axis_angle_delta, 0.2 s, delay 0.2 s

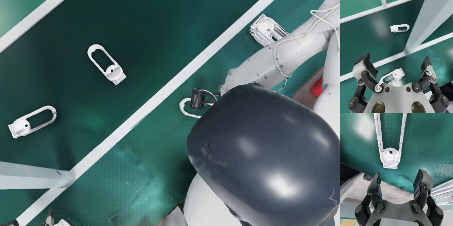R 225 -211 67, 4 1 -100, 64 -77 2, 92. L 355 452 260, 76 -30 -57, -35 -94 2, 121. Camera 153 111 1370, 13 -13 -98, -68 -73 0

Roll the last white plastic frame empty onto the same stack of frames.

right position: -0.2 2.8 -0.3; rotation: -0.08 0.34 -0.94 7.7; gripper: 9.2
